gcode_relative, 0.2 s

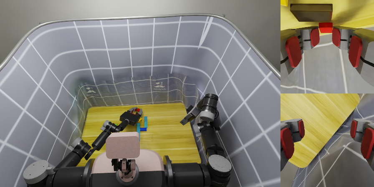R 421 -411 269, 30 -1 -95, 63 -75 21, 105. L 662 -40 27, 77 -37 -52, 45 89 3, 28. Camera -125 -63 1226, 64 0 -77, -3 -100 -2

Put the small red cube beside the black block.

T1 G91 G1 X0.0 Y0.0 Z0.0 A0.0 B0.0 C0.0 S106.0
T2 G91 G1 X-0.1 Y-0.2 Z-1.5 A0.0 B0.0 C0.0 S28.1
